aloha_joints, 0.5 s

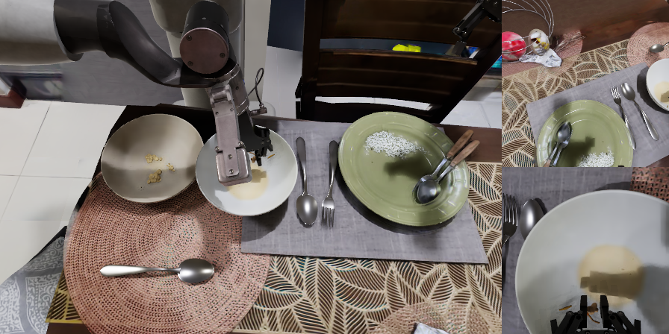R joints 61 11 -90 -100 139 3 -74, 314 111 56, 19 26 -95, 8 -97 -25, 15. L joints 78 50 -94 -126 -46 60 -57, 261 434 271, 52 -23 -82, -39 -92 1, 71. Camera 585 92 552, -46 3 -89, 1 100 3
[1.365, 0.874, -1.643, -2.199, -0.796, 1.045, -1.003, 1.00, 1.072, 0.189, -1.568, -1.747, 2.426, 0.044, -1.299, 0.21]

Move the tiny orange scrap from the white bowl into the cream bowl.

[1.365, 0.874, -1.643, -2.199, -0.796, 1.045, -1.003, 1.00, 1.209, 0.261, -1.550, -1.856, 2.453, 0.309, -1.277, 0.12]
